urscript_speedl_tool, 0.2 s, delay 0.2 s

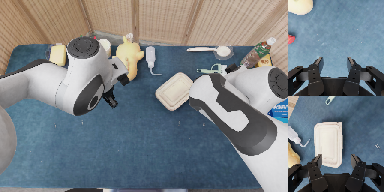R 225 654 260, -21 93 29, 62 36 -70, 60. L -131 662 243, -1 100 0, 56 1 -83, 49. Camera 833, 1 93 36, 100 -1 0

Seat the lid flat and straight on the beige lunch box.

speedl(in_tool([0.000, -0.001, -0.001, 0.01, 0.01, 0.00]), a=5) # right
rq_move(76) # right
speedl(in_tool([0.000, 0.000, 0.000, 0.00, 0.00, 0.00]), a=5) # left
rq_move(108) # left
